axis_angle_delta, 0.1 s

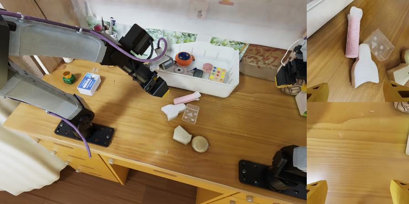R 256 -321 151, 21 2 -98, 8 -100 0, 65. L 185 81 92, 12 -68 -72, -72 -56 40, 56. Camera -198 20 560, 56 13 -82, 25 -97 1

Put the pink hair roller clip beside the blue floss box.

right position: 0.0 0.0 0.0; rotation: 0.66 0.74 -0.13 0.1; gripper: 6.5
left position: 1.6 -2.3 1.9; rotation: -0.67 -0.74 -0.01 6.1; gripper: 5.7
